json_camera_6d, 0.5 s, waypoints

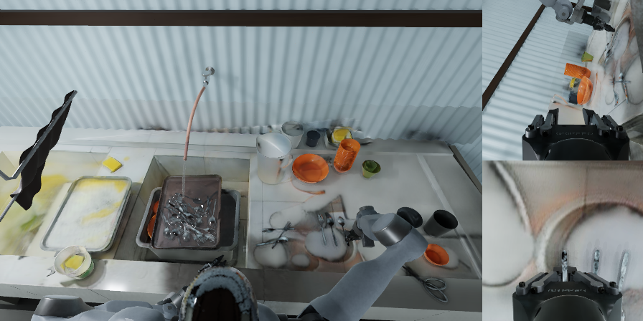R 543 409 1296, 2 54 84, -100 -2 4, 8. L -76 421 1073, 70 -55 46, 20 77 61, 41. Camera 1296, -2 -65 -76
{"right": {"position": [0.543, 0.409, 1.296], "rotation": [-0.039, 0.840, -0.541, -0.999, -0.023, 0.037], "gripper": 0.008}, "left": {"position": [-0.076, 0.421, 1.073], "rotation": [0.688, 0.334, -0.644, 0.201, 0.766, 0.611], "gripper": 0.041}}

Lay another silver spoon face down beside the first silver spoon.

{"right": {"position": [0.545, 0.419, 1.307], "rotation": [-0.041, 0.840, -0.541, -0.999, -0.024, 0.039], "gripper": 0.000}, "left": {"position": [-0.076, 0.423, 1.073], "rotation": [0.688, 0.331, -0.645, 0.200, 0.769, 0.607], "gripper": 0.042}}
